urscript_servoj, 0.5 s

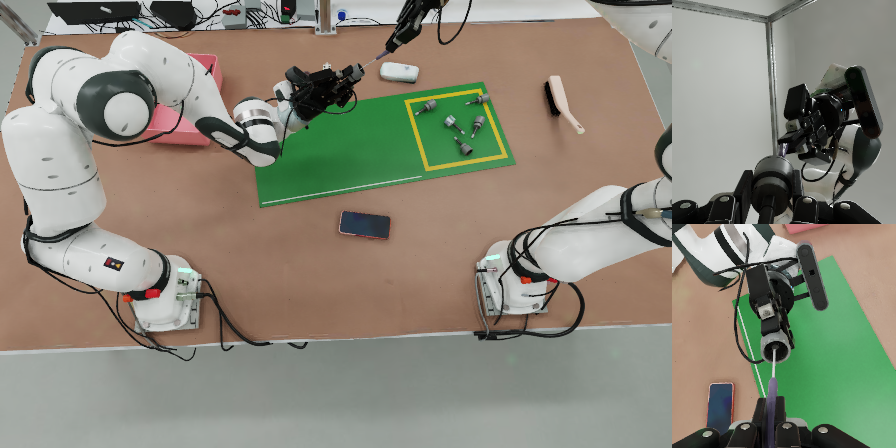R joints 37 -5 -6 -106 28 107 -53, 429 -131 448, -12 46 -88, 96 -18 -22, 10. L joints -23 35 -18 -120 -136 78 77, 424 -47 365, 8 -78 62, -5 62 79, 32. Camera -174 26 1018, 31 -2 -95, -4 -100 1
servoj([0.6452, -0.0864, -0.1064, -1.8489, 0.4937, 1.8706, -0.9173]) # right
rq_move(227) # right
servoj([-0.4052, 0.6151, -0.3158, -2.0989, -2.3660, 1.3588, 1.3369]) # left
rq_move(164) # left

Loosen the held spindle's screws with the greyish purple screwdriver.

servoj([0.6458, -0.0726, -0.1066, -1.8488, 0.4951, 1.8915, -0.9392]) # right
rq_move(254) # right
servoj([-0.4036, 0.6151, -0.3174, -2.0989, -2.3660, 1.3588, 1.3368]) # left
rq_move(255) # left
